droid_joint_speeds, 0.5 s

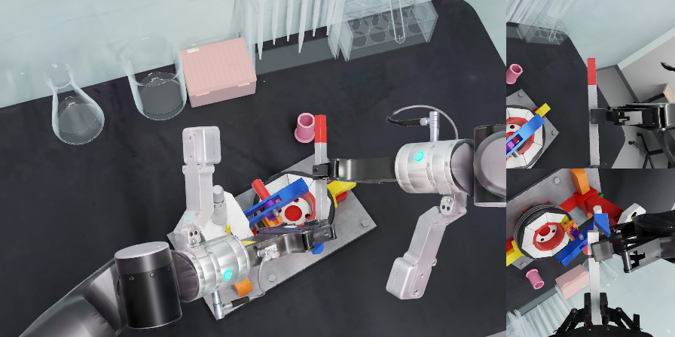R joints 101 61 -107 -111 -27 -19 29, 469 -96 231, 43 55 -71, -4 80 60, 11. L joints -57 42 72 -106 -118 27 16, 410 -69 204, 28 -83 -48, -44 -56 71, 11. Camera 93 86 1089, 42 -10 -90, -23 -97 0

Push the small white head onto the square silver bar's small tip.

[0.16, -0.64, -0.05, 0.70, 0.53, -0.71, 0.51, 1.00, 0.31, 0.04, -0.11, -0.01, -0.37, -0.34, -0.14, 1.00]
